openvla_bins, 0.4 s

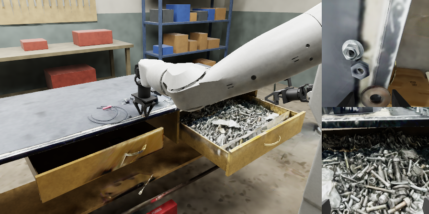R 575 -54 1233, -52 4 85, 83 -21 52, 89. L -79 31 1107, -4 89 45, 71 34 -62, 36. Camera 479, 0 -92 -40

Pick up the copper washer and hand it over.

128 128 128 128 128 128 253 128 128 129 128 128 129 54
